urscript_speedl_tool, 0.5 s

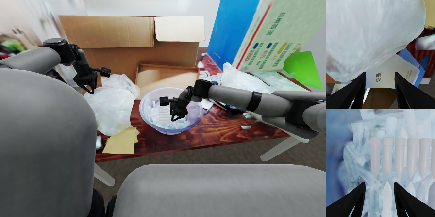R 51 479 403, -37 93 -4, -9 1 100, 41. L -353 347 469, -4 100 -1, 17 -1 -99, 40. Base. Camera 572, 0 72 70, 100 0 0

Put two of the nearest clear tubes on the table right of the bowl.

speedl(in_tool([-0.012, 0.002, 0.031, -0.01, 0.00, 0.01]), a=5) # right
rq_move(142) # right
speedl(in_tool([0.000, 0.000, 0.000, 0.00, 0.00, 0.00]), a=5) # left
rq_move(142) # left
set_base([0.000, 0.000, 0.000])
